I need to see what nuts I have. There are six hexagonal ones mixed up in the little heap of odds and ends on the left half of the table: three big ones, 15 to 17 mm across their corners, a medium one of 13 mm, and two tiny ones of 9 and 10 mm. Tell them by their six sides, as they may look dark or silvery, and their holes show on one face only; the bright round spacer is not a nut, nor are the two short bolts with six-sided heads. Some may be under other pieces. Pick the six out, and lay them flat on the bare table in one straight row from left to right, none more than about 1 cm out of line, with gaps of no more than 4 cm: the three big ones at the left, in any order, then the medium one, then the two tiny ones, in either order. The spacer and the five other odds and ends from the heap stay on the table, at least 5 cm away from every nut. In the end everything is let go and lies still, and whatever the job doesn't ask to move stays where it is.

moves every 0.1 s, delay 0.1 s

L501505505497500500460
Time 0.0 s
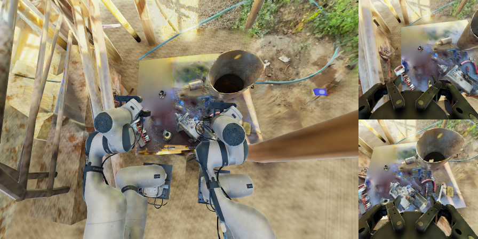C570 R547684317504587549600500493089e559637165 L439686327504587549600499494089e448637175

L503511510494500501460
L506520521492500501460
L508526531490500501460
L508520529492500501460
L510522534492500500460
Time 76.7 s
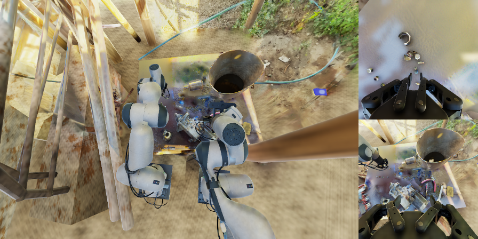C570 R547684317504587549600500493089e559637165 L454777411501600501562498578028e457651307

L498499503498497501500
L498499503498497501500
L499502503498498501500
L499505503
L499508502
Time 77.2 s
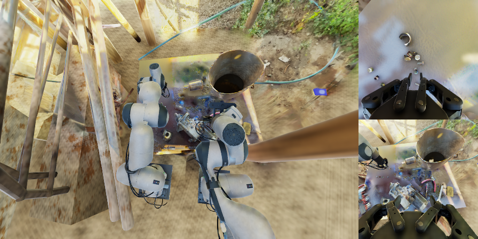C570 R547684317504587549600500493089e559637165 L453777412501600500560499580028e457652307

L499510501
L499509500
L499508501
L499506501
L499505501
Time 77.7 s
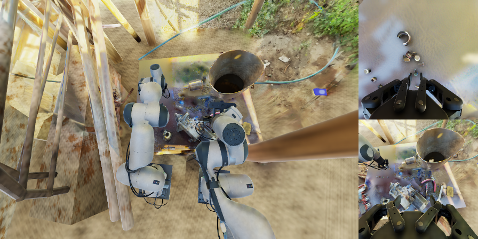C570 R547684317504587549600500493089e559637165 L453780412501600499560500580028e458654308

L499503501
hold
hold
hold
L499501501501500500471
L499501501501500500471
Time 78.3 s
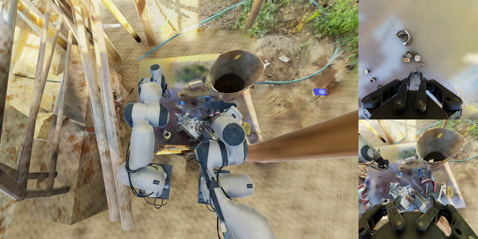C570 R547684317504587549600500493089e559637165 L453781412500600499560501580025e458655309

L499501501501500500474
L499502500501500500484
L499502500501500500488
L499502500501500500488
L500490499500500500488
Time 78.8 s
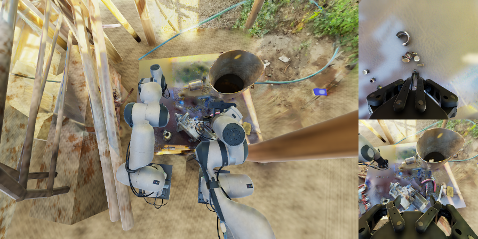C570 R547684317504587549600500493089e559637165 L453781412500600500560500580012e458654308

L500479498
L500471488500507500490
L499464477500515500490
L498466460499519500490
L498472446498521501490
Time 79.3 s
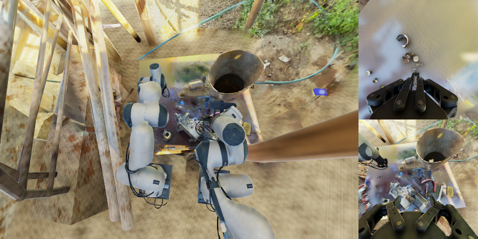C570 R547684317504587549600500493089e559637165 L453777412501600501564499576012e457652307

L499477438499521501490
L501483446499516501490
L502487444499516500490
L501491442499517501490
L500493440500519501490
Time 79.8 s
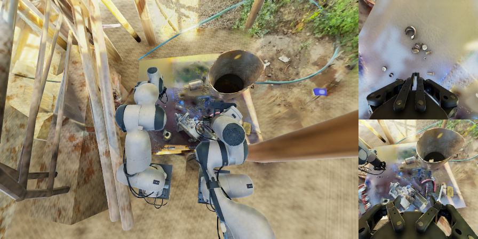C570 R547684317504587549600500493089e559637165 L452773396501600500578500562012e456639299

L501493448500516501490
L501496453500518500490
L501498459500520500490
L501499465500520500490
L501503473500522500490
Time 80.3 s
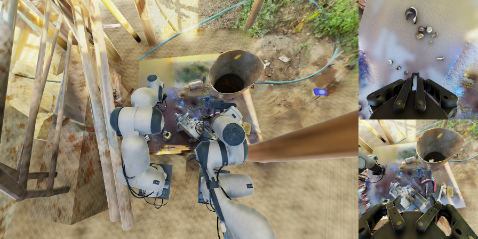C570 R547684317504587549600500493089e559637165 L451775384500600500587500548012e455633294

L501504481500524500490
L501501487500520500490
L500501491500514500490
L500501493500509501490
L500500493500506501490
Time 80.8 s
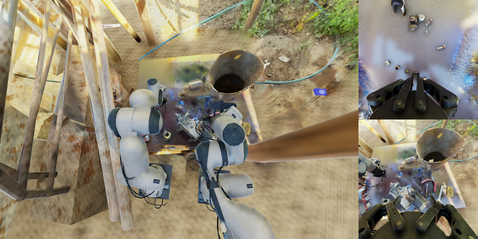C570 R547684317504587549600500493089e559637165 L451778380501600500595499531012e454633293

L500500494500505501490
L501499494500505500490
L501498495500505500490
L501498495500505500490
L500498495500504501490
